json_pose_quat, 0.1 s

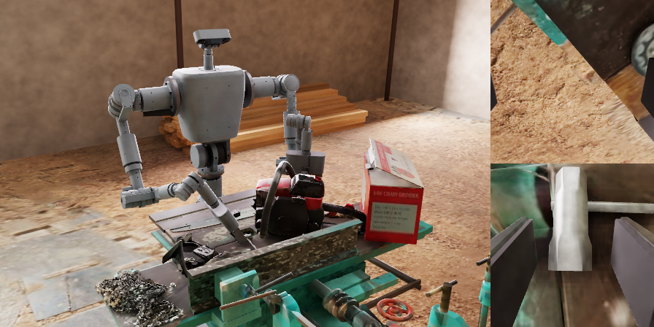R 489 -109 21, 2 53 -85, 100 -4 0, 45. L 352 267 78, -8 3 -100, -57 -82 2, 88. Camera 1908 -841 891, -83 44 -34, 47 88 0
{"right": {"position": [0.489, -0.109, 0.021], "rotation": [0.192, -0.692, -0.667, -0.200], "gripper": 0.045}, "left": {"position": [0.352, 0.267, 0.078], "rotation": [0.003, -0.953, 0.301, 0.043], "gripper": 0.088}}

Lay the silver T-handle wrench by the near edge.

{"right": {"position": [0.489, -0.108, 0.021], "gripper": 0.037}, "left": {"position": [0.351, 0.264, 0.078], "rotation": [0.003, -0.952, 0.302, 0.043]}}
